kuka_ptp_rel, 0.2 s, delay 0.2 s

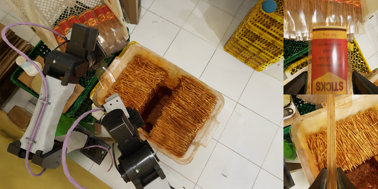R joints 65 87 96 -56 8 -2, 192 126 317, 41 54 -73, 87 -48 12, 12. L joints 11 81 95 -72 -15 -49, 314 333 315, 46 35 -82, 84 -48 26, 53. Camera 151 14 925, 20 13 -97, 53 -85 -1

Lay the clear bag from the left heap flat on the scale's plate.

R: PTP_REL {A1 0.04, A2 3.13, A3 3.59, A4 -0.39, A5 0.01, A6 0.02}
R: GRIP(10.3)
L: PTP_REL {A1 -0.03, A2 0.14, A3 0.11, A4 0.00, A5 0.01, A6 -0.01}
L: GRIP(48.4)
